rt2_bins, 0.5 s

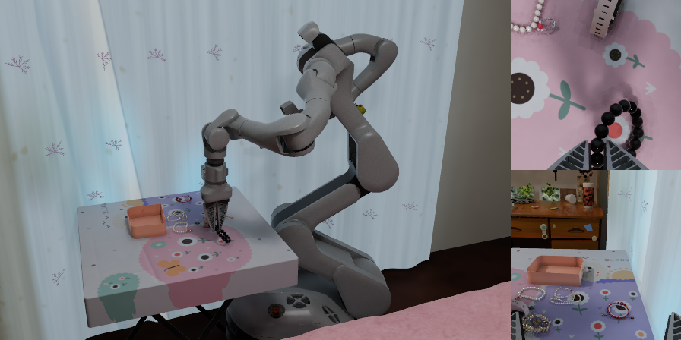R 210 -143 244, 89 29 -34, 32 -95 2, 119. L 362 274 65, 2 -8 -100, -93 -38 1, 11. Base. Camera 278 1844 844, -3 -94 -34, -100 3 0

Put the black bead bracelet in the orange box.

0 128 128 128 128 128 128 2 125 118 185 123 135 125 255 128 128 128
